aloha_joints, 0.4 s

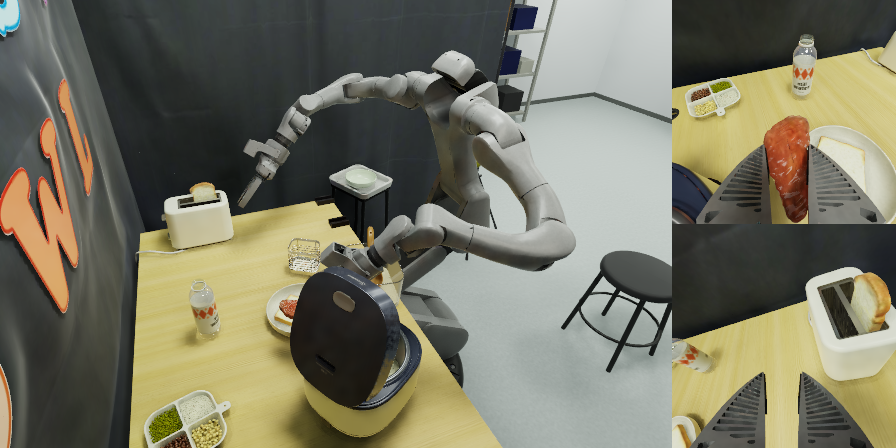R joints -43 -80 -35 -119 124 -27 -40, 608 -256 201, 67 21 -71, -6 -94 -33, 44. L joints 83 60 -10 -129 -77 57 18, 535 260 158, 68 -24 -69, -34 -94 0, 53. Camera 722 1017 953, -28 -78 -56, -94 34 0
[1.443, 1.055, -0.169, -2.247, -1.340, 0.994, 0.312, 0.44, -0.745, -1.388, -0.604, -2.076, 2.163, -0.465, -0.694, 0.36]

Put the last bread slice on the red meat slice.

[1.443, 1.055, -0.169, -2.247, -1.340, 0.994, 0.312, 0.11, -0.902, -1.421, -0.462, -2.051, 1.986, -0.466, -0.609, 0.32]
